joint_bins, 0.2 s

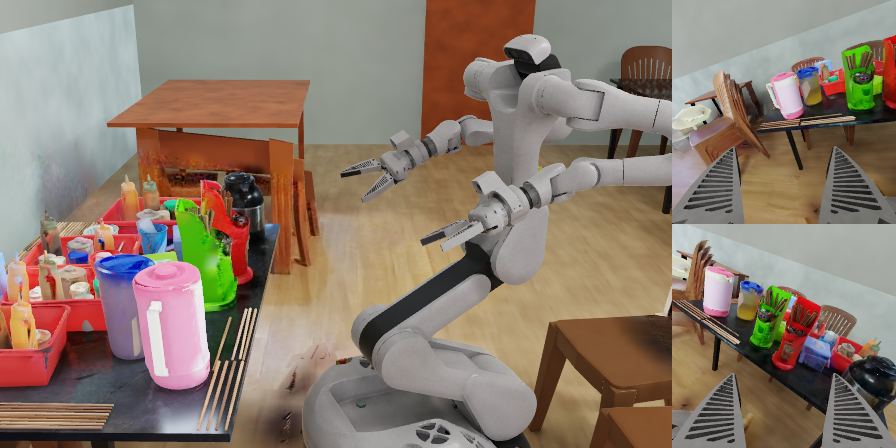R joints -156 6 6 -168 -21 -23 18, 107 -257 243, 93 1 -37, 13 -94 32, 119. L joints 167 46 -23 -166 -26 19 35, 115 249 252, 94 -2 -34, -12 -95 -27, 119. Base. Camera 887 1631 871, -34 -88 -34, -93 36 0

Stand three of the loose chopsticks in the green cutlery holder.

128 128 128 128 128 128 128 253 128 128 128 128 128 128 128 253 136 128 127
